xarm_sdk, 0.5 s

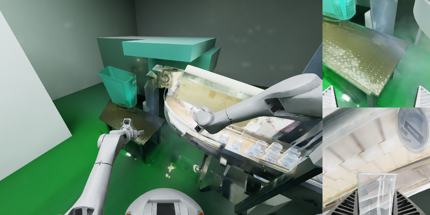R 527 -353 79, 56 -52 -64, 81 50 30, 51. L 525 215 16, 78 -2 -62, -3 -100 0, 119. Base. Camera -115 23 640, 84 0 -54, -1 -100 0
right.set_servo_cartesian([527.3, -353.1, 78.9, 155.0, 44.7, 103.6])
right.set_gripper_position(363)
left.set_servo_cartesian([525.4, 215.5, 15.9, 179.8, -51.4, -1.5])
left.set_gripper_position(842)
base.move(0.0, 0.0, 0.0)

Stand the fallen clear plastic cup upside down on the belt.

right.set_servo_cartesian([532.0, -357.7, 75.5, 167.4, 58.9, 125.4])
right.set_gripper_position(325)
left.set_servo_cartesian([525.1, 215.5, 15.6, 179.8, -51.5, -1.5])
base.move(-0.2, -0.1, 0.0)
